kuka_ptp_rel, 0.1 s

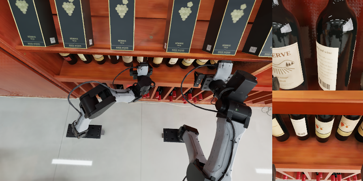R joints -17 52 65 -48 -16 -10, 277 -338 305, 84 3 -55, 3 -100 -1, 98. L joints -56 124 68 51 -65 -5, 407 -26 154, 99 16 -4, 16 -99 0, 89. Camera -10 -14 837, 33 0 -94, 5 -100 1

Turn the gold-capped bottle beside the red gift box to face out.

L: PTP_REL {A1 -0.01, A2 0.96, A3 1.32, A4 0.41, A5 -0.17, A6 0.70}
L: GRIP(88.2)
